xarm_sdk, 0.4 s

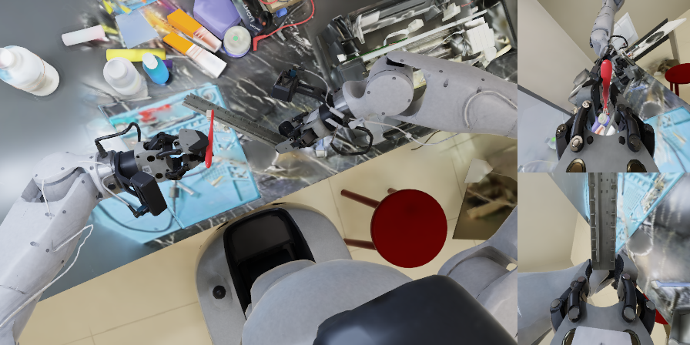R 340 -70 200, -11 75 -65, 45 -54 -71, 43. L 376 83 321, -9 -99 8, -79 3 -61, 13. Camera 332 79 1039, -4 -10 -99, -35 -93 10
right.set_servo_cartesian([340.3, -69.9, 200.2, -132.3, -16.1, 22.6])
right.set_gripper_position(302)
left.set_servo_cartesian([376.5, 83.5, 321.4, -82.4, -52.0, 168.6])
left.set_gripper_position(91)

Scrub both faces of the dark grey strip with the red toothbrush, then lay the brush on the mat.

right.set_servo_cartesian([332.6, -52.0, 209.1, -127.0, -19.6, 14.7])
right.set_gripper_position(0)
left.set_servo_cartesian([410.2, 80.5, 341.6, -59.6, -55.7, 160.3])
left.set_gripper_position(0)
